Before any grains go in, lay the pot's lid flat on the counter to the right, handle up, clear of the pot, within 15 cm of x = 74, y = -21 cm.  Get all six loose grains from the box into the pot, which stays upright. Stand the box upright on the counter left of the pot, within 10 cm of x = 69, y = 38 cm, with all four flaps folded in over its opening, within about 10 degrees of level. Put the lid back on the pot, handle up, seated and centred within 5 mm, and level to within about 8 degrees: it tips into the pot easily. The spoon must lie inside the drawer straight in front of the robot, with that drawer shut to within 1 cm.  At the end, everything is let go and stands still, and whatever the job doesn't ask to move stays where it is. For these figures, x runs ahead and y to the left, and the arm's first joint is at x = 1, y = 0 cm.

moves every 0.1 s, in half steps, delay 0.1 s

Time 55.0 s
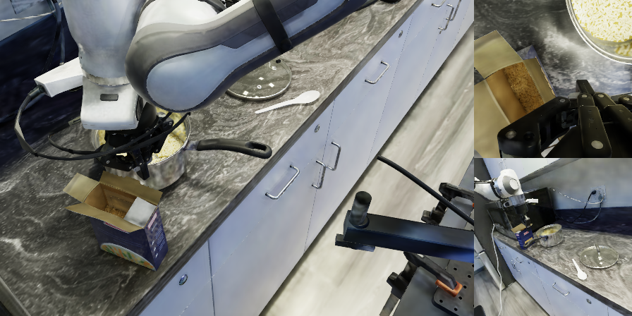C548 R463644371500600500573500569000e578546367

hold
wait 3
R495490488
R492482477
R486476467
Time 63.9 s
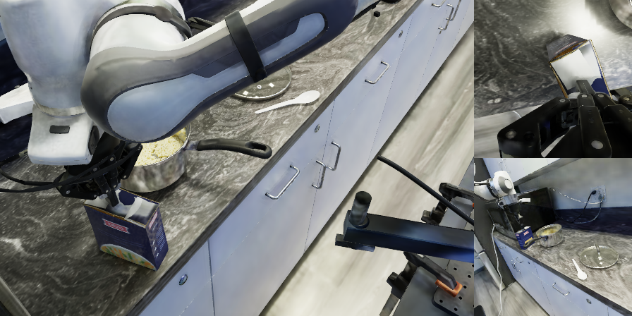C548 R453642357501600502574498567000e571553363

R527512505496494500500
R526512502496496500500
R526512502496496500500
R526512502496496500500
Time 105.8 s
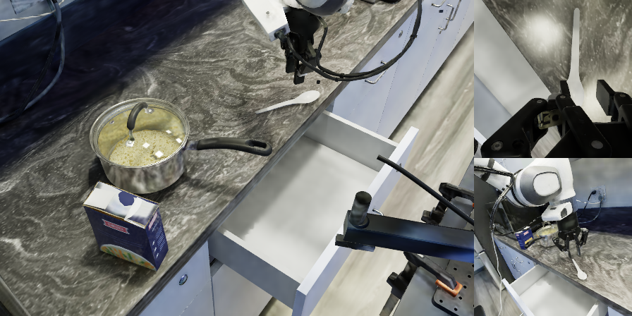C548 R529656446500600500465500594035e605530376

R504498502
R504496500
R504496497
R503496495
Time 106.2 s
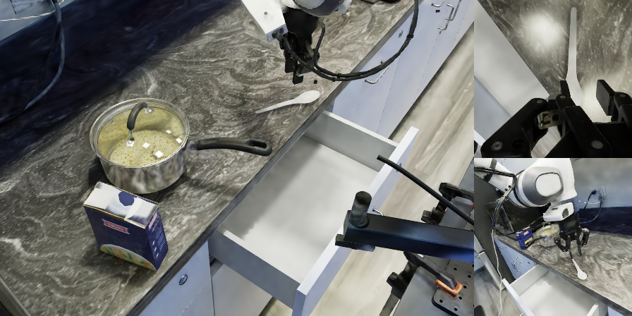C548 R529656447500600500465500594035e605531376

R503496495
R503496495
R503496495
R503496495
R503496495
R503496495
R503498495
R503500495
R502502496
R502502496
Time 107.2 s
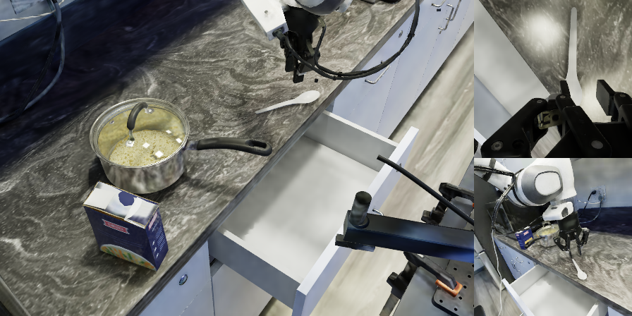C548 R529655446500600500465500594035e605531376

hold
hold
hold
hold
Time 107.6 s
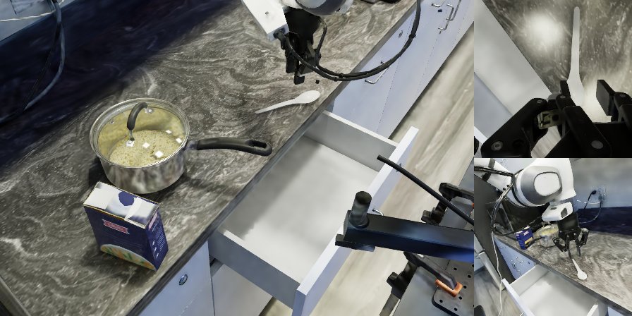C548 R530655446501600499465501594035e605531376

hold
R498530504
R499554502502502501500
R496568503
R493576505502504501500
R489572508
R486562509
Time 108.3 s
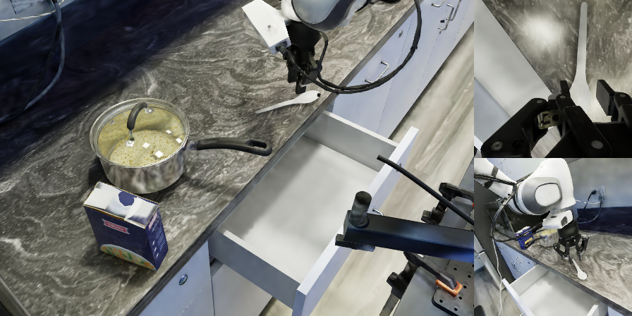C548 R531663445501600500465500594035e603532377

R486552509
R485544508499506502500
R486534506499506502500
R486530506498506504500
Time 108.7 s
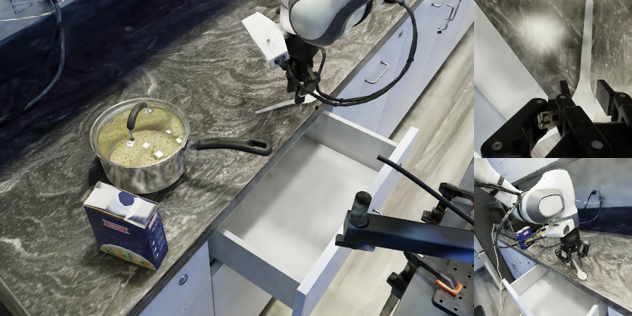C548 R531669445502600500465501594035e600534379

R483530507500506504500
R483532507500506504500
R485534508
R486530506
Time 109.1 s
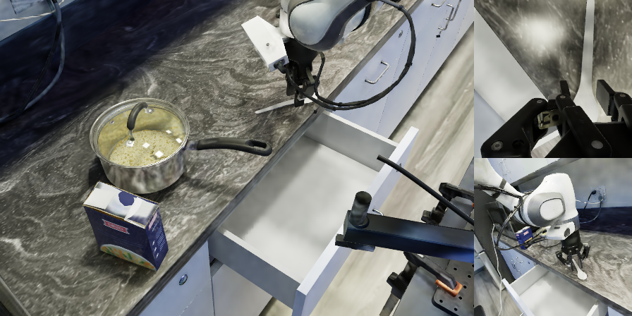C548 R531671445501600500466500594035e599535380

R486524506
R486520506
R486516506
R488514505499502502465
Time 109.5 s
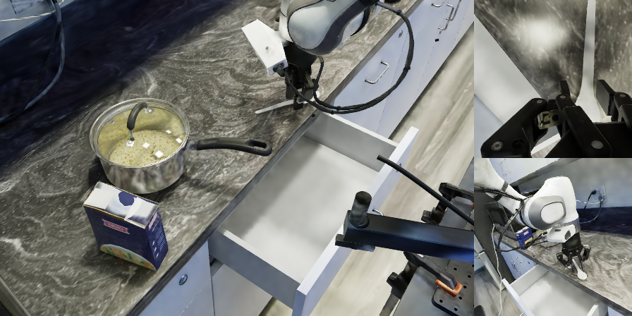C548 R530673445500600500467500594035e598536381

R490510506500502500465
R492504507500500500468
R494500506500500500478
R498500504500500500484
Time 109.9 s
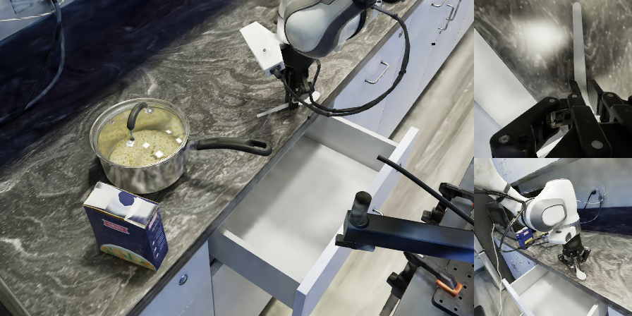C548 R529674446500600500468500595016e597537381

R501500503500500500484
R504500502501498498484
hold
hold
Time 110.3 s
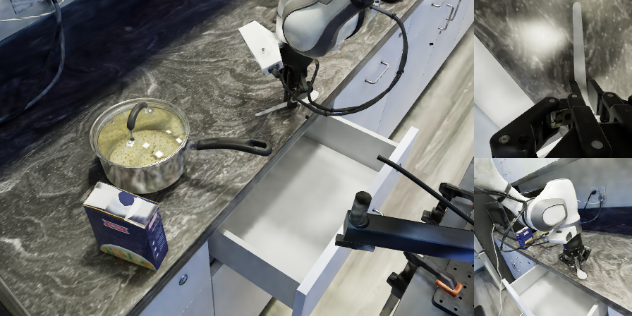C548 R529674446500600500468500595016e597537381

hold
hold
hold
hold
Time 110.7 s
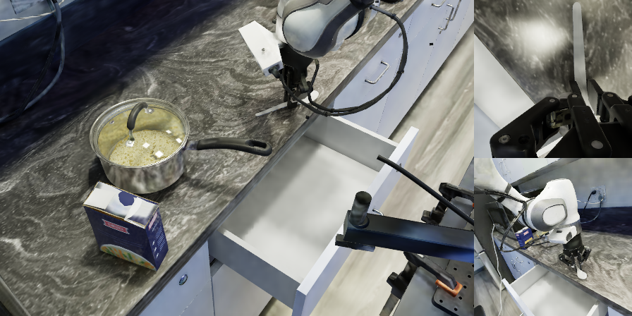C548 R529674446500600500467500595016e597537381

hold
hold
hold
hold
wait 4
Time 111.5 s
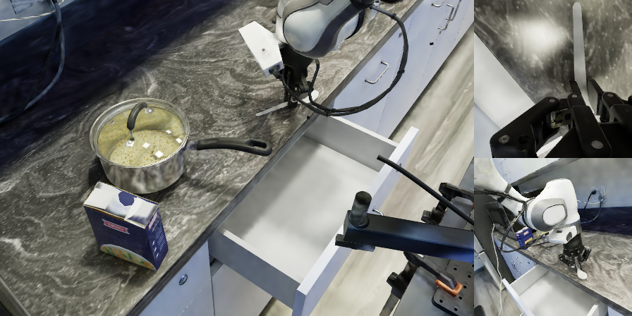C548 R529674446500600500467500594016e597537381

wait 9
R504460493
R507422490
R523412474499486502490
R539410457501472503490
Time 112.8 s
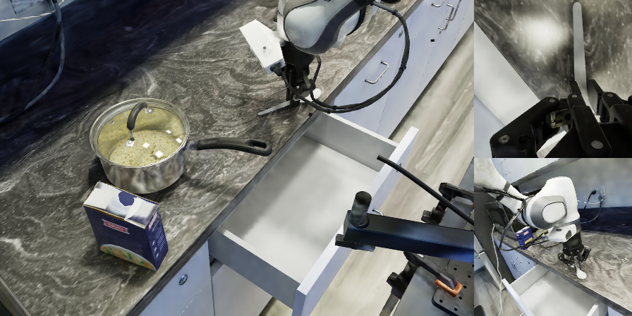C548 R530670446502600499466501594016e599535379

R556436437500458504490
R573462423500452504490
R567478429500458504490
R565484428502456505490
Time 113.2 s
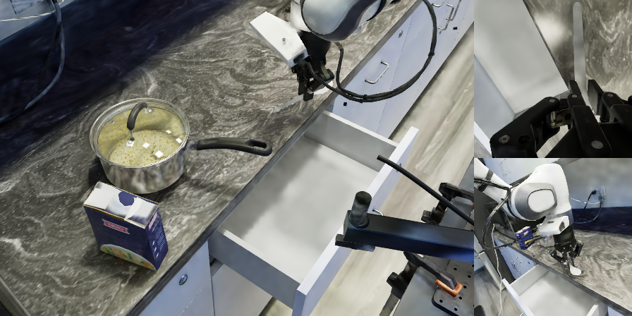C548 R539663438503600498449504586016e607529374

R562486431505454507490
R550486440504460509490
R552492437504454509490
R554498438504448509490
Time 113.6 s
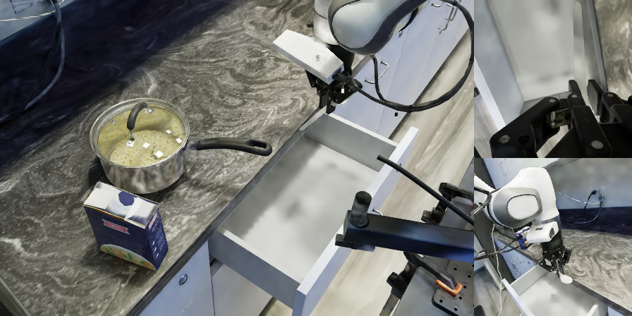C548 R547664429504600497434505575016e614525369

R547524446506456510490
R540548451506468510490
R526550464504480509490
R511564479504486509490
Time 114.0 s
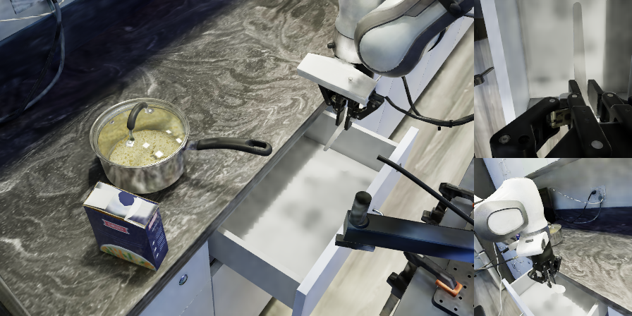C548 R555670421503600498422504563016e616524367

R498574495504490509490
R490578502502494508490
R486590504503496506490
R482596504502498505490
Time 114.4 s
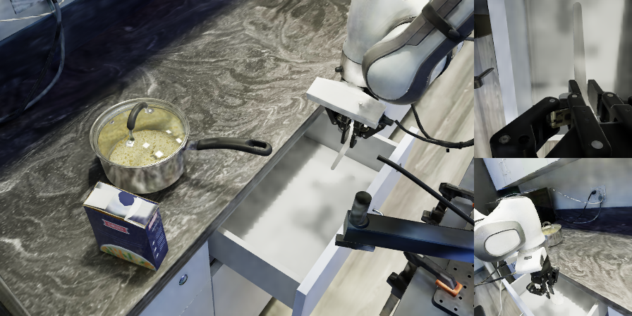C548 R557680420503600499420503560016e611527371

R479592505503498506490
R478596507503498506490
R476598512503498506490
R475592514503498506490e433562562
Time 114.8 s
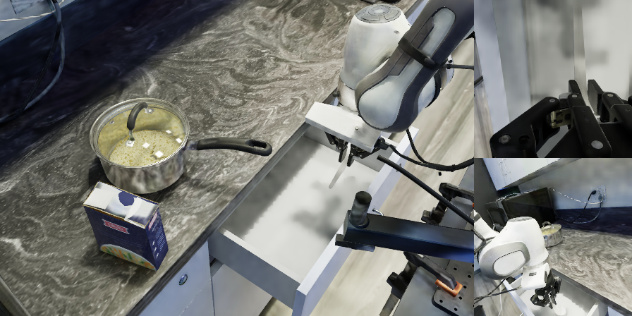C548 R558693418503600499420503560016e601533377

R476588515502498505490e439566563
R477582517501498507490
R479570518502498508490
R479560518502498508490
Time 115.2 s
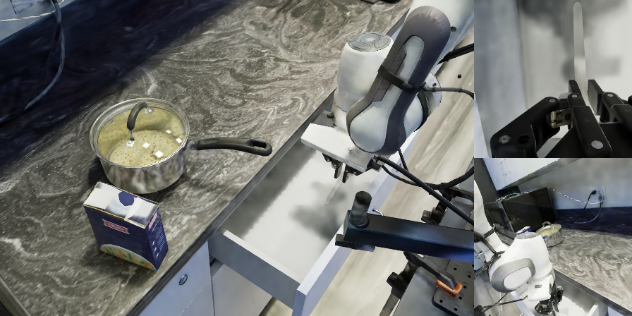C548 R557705418503600498420503560016e593541383

R480548516503498506490
R480538516503498506490
R478530516502498508490
R479524514502498508490
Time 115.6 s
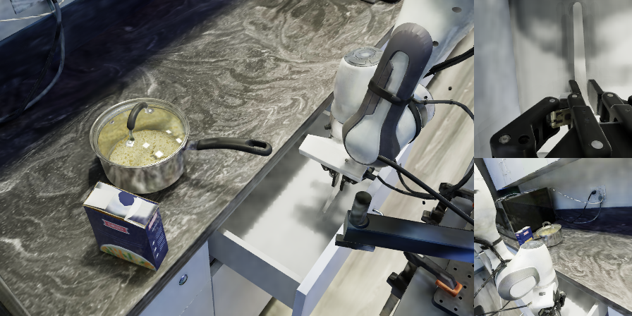C548 R557712419503600498420504560016e589546387

R480522512502498508490
R482522513502498508490
R482522513502498508490
R484516514502498508490
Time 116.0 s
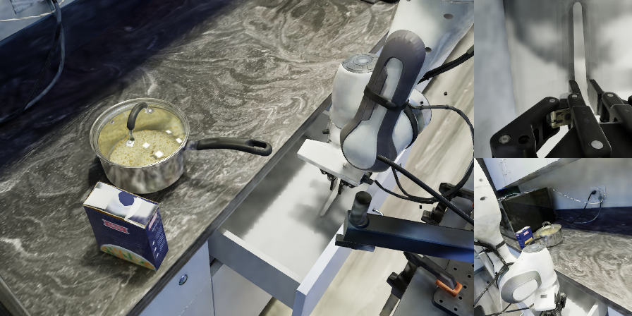C548 R557715419503600498420504560016e587549389

R484510514503498506490
R484506514503498506490
R482502513503498506490
R483500511504498509490
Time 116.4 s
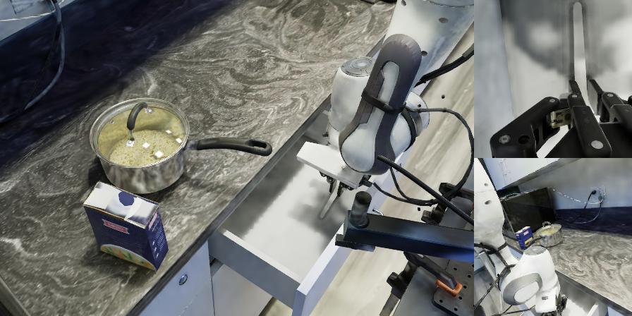C548 R557717419503600498420504560016e587550390

R484498512503498506490
R489500508503498506490
R493500505
R496500503
